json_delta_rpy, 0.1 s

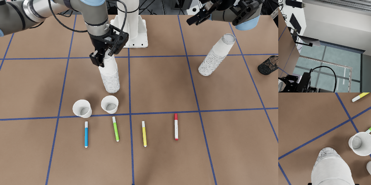R 430 -107 276, -1 0 -100, 86 -51 -1, 72. L 437 193 511, 48 -88 -6, 19 4 98, 87. Camera 840 -15 825, -41 7 -91, 6 100 5

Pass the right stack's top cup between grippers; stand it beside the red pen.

{"right": {"position": {"x": 0.0, "y": 0.0, "z": -1.0}}, "left": {"grip": 1.00}}
